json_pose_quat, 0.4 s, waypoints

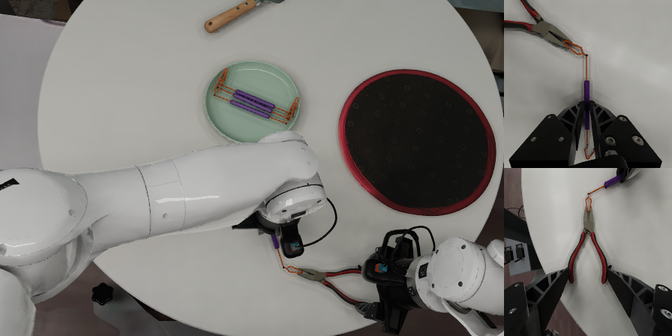R 265 -228 14, 9 32 -94, 96 -27 0, 62. L 374 -77 15, 0 0 -100, -27 96 0, 7. Camera 148 0 865, 36 -5 -93, -2 -100 5
{"right": {"position": [0.265, -0.228, 0.014], "rotation": [0.104, -0.785, -0.595, -0.136], "gripper": 0.062}, "left": {"position": [0.374, -0.077, 0.015], "rotation": [0.000, 0.134, -0.991, -0.001], "gripper": 0.007}}

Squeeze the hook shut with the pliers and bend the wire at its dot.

{"right": {"gripper": 0.020}, "left": {"position": [0.377, -0.097, 0.014], "rotation": [0.002, 0.012, -1.000, -0.002], "gripper": 0.000}}
